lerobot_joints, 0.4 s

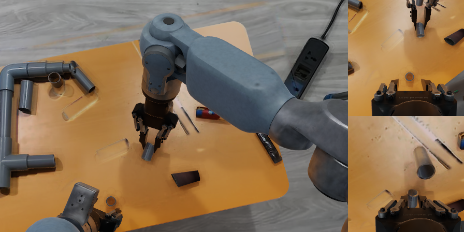R joints -9 85 -44 51 162 -29 84, 375 54 17, -42 16 -89, -35 -94 0, 22. L joints 35 -31 53 -123 -81 25 -52, 250 144 49, 32 -15 -93, -42 -91 0, 48. Camera 130 11 1084, 28 -1 -96, -4 -100 0
{"right_j1.pos": -9.3, "right_j2.pos": 85.4, "right_j3.pos": -43.9, "right_j4.pos": 50.7, "right_j5.pos": 161.7, "right_j6.pos": -28.7, "right_j7.pos": 84.2, "right_grip.pos": 22, "left_j1.pos": 35.0, "left_j2.pos": -30.9, "left_j3.pos": 53.3, "left_j4.pos": -122.9, "left_j5.pos": -81.5, "left_j6.pos": 25.3, "left_j7.pos": -52.2, "left_grip.pos": 47}

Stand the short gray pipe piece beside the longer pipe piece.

{"right_j1.pos": -8.2, "right_j2.pos": 82.9, "right_j3.pos": -42.9, "right_j4.pos": 56.7, "right_j5.pos": 164.0, "right_j6.pos": -25.1, "right_j7.pos": 87.5, "right_grip.pos": 0, "left_j1.pos": 35.0, "left_j2.pos": -30.9, "left_j3.pos": 53.3, "left_j4.pos": -122.9, "left_j5.pos": -81.5, "left_j6.pos": 25.3, "left_j7.pos": -52.2, "left_grip.pos": 46}
